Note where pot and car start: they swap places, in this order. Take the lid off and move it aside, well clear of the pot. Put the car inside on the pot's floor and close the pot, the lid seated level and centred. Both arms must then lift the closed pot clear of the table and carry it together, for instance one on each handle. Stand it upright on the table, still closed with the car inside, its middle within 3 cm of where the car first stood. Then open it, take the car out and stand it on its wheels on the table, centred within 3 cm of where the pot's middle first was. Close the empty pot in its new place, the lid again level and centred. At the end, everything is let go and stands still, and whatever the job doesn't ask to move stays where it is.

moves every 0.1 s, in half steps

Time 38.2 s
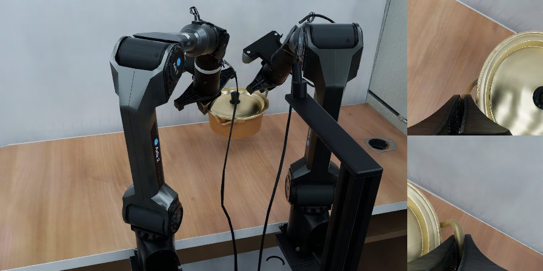C532 R538639532476576561578477559008 L500638500497592540577477560006

R591490488503514497493 L563494521500516502496
R589492486503514497493 L563496521500516502496
R590492484503514497493 L565496519500516502496
R590494484503514497493 L565496519500516502496
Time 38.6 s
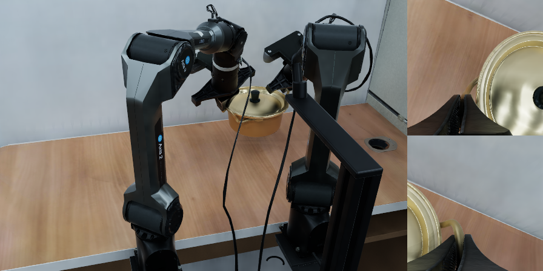C532 R552639531482576563583477551008 L511638503500592540583477551006

R588496483503512497493 L567498519500516502496
R588496483503512497493 L567500519500516502496
R584506484503512497493 L565510521500516502496
R579516485501512496493 L563520521500516502496
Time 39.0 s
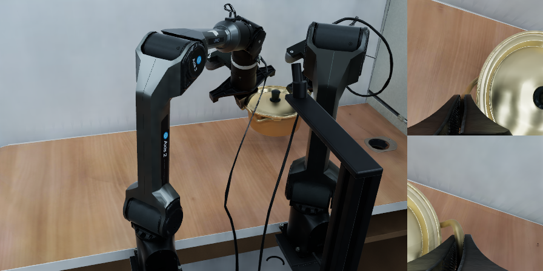C532 R565638530488575565588477542008 L521638505504591541587477543005

R565538484501512496493 L549540519497516503496
R555552484501512496493 L539558519497516503496
R538554488501508496493 L525562516500512502496
R522550495503500495493 L516560512
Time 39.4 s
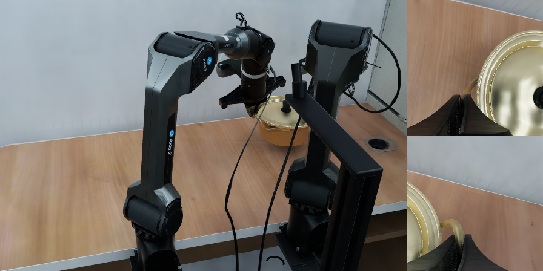C532 R574647528493575565591478534008 L528646507506592539591479535005

R511540496503496495493 L507552506
R505534497501496494493 L503544505
R503526497501496494493 L501538504
R501524496501496494493 L499534504
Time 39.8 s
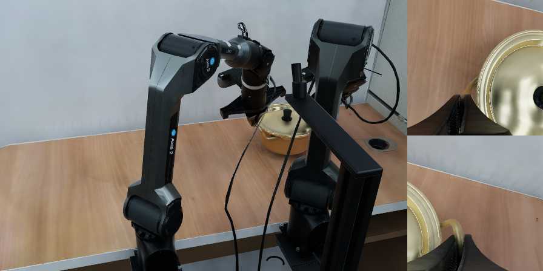C532 R575653528494575566591477534008 L529652507507592539591478535005

R501516496501496496523 L497526503500498502526
R501508496501496496523 L497516503500498502526
R501504496500496498517 L499510504500498502518
R499504496 L499506504
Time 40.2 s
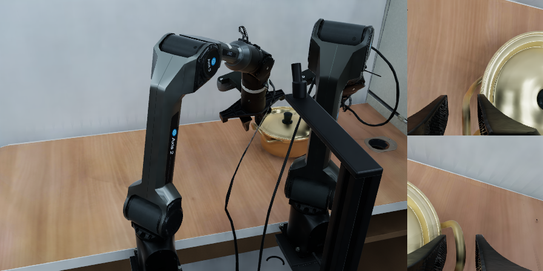C532 R575654528495574567590475535029 L529654507506592539591479535029

R499504496 L502506502
R499504496 L502504502
R499504496 L502504502
R499488479 L499488496500502500500
R500472465 L497470487
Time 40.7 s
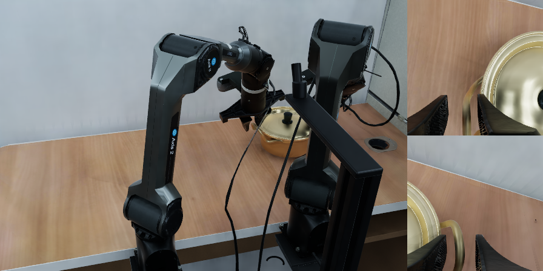C532 R576653527495574567590474535029 L529654507506592538591479536029

R497460452490508506500 L496458481501516504500
R488456446479516510500 L495448476501530506500
R469460448470524516505 L494452474502540511509
R457462455466526515505 L491458469500544510509
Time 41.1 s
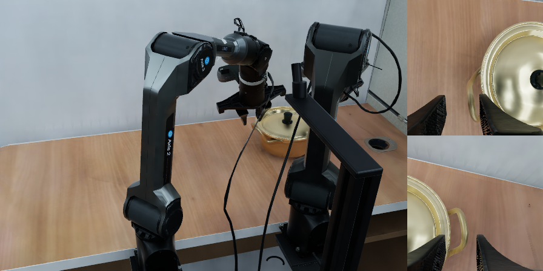C532 R575646521498580560594480529032 L528647504508592538596482522035

R444468465466528515508 L484468463500544510513
R440472468464530514506 L479478458500544510509
R439474472464530512508 L475488455500544510513
R441476472466530513506 L475492455500544510509
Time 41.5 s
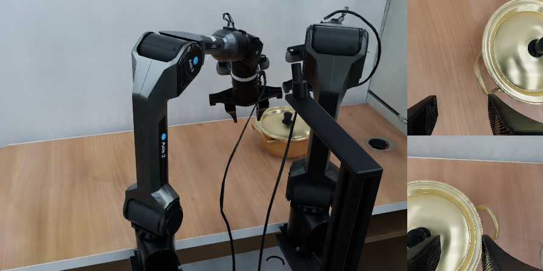C532 R565640518501590544598491517041 L524644498512593535599488498052

R461484475475522509500 L482494469500532508505
R467490476476518507506 L487494475501528506509
R468494478476514507505 L489496475499524504509
R470494481476514507500 L487496475499522504505
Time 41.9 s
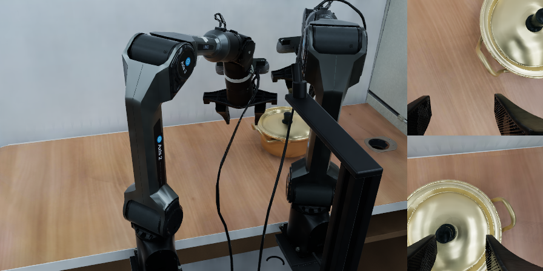C532 R559637516501593536600496508047 L522643494514593533598491484062

R473498482480514506500 L489496477499520504500
R477500483483512504500 L490496479499518504508
R481502483485510503500 L492496482499516504508
R483500484485508503500 L492496482500516502500
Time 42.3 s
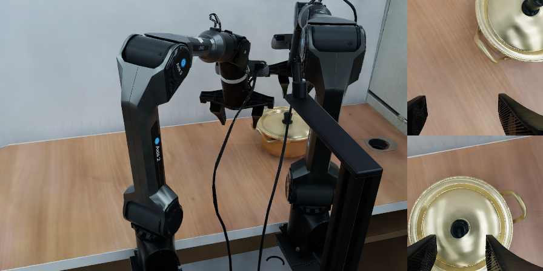C532 R555635515501596530600499501047 L520643491515594531596493474069

R485500484485508503500 L492498482500514502500
R485500484485506503500 L491498484500514502500
R489502487485506503500 L495498487500512502500
R492504488489502502500 L498496491500508502500
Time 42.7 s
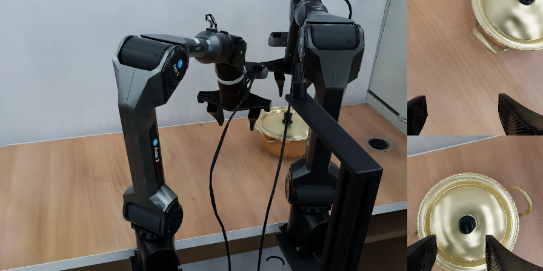C532 R553634514500597525600500497047 L518643489516594530594495467070

R499506487492502500500 L499496494
R501508488494500501500 L499496494
R501508488494500501500 L501496496
R500508490494500501500 L501496496
R498508489494500501500 L501496496
R499508487494500501500 L501496496
R500508490494500501500 L501496496
R500508490494500501500 L501496496
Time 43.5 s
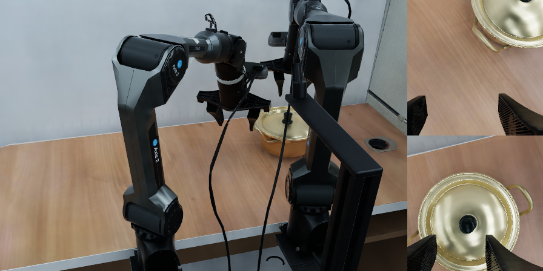C532 R552634514500597524600501497047 L518643489516594530594495466070

R501508488494500501500 L501498496
R500508490494500501500
R500508490494500501500
R499508487494500501500
R502530490492500500500
R506552493490500500500
R507576497490500500500
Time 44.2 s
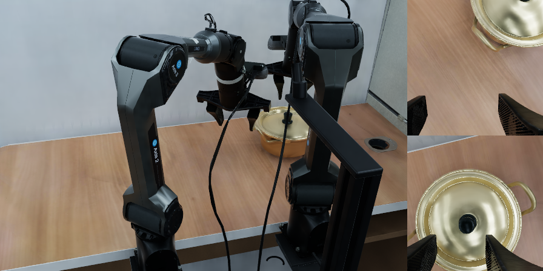C532 R552636514500597523600500497047 L518643489516594530594495465070

R506588501492502500500
R507586506494502501500
R506580508
R509564506
